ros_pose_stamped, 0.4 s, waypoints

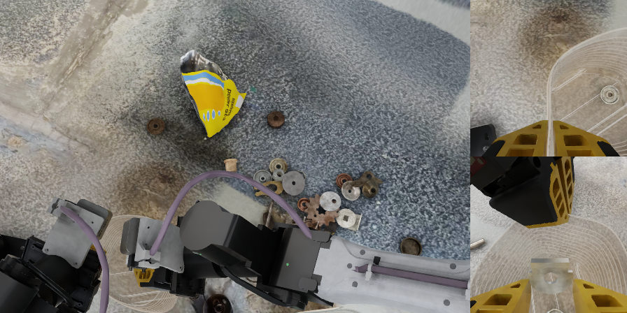R 29 125 148, -12 83 -54, 99 13 -1, 28. L 26 206 137, 54 -10 -84, -23 -97 -4, 2. Camera -50 -17 842, 34 7 -94, 19 -98 0
right_pose: {position: {x: 0.0286, y: 0.1250, z: 0.1480}, orientation: {x: -0.582, y: -0.657, z: -0.312, w: 0.365}}
right_gripper: {position: 0.0285}
left_pose: {position: {x: 0.0265, y: 0.2059, z: 0.1371}, orientation: {x: 0.951, y: -0.115, z: 0.286, w: 0.016}}
left_gripper: {position: 0.0020}

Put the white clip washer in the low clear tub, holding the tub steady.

right_pose: {position: {x: 0.0304, y: 0.1295, z: 0.1600}, orientation: {x: -0.580, y: -0.650, z: -0.325, w: 0.369}}
right_gripper: {position: 0.0410}
left_pose: {position: {x: 0.0257, y: 0.2082, z: 0.1361}, orientation: {x: 0.952, y: -0.120, z: 0.281, w: 0.010}}
left_gripper: {position: 0.0000}
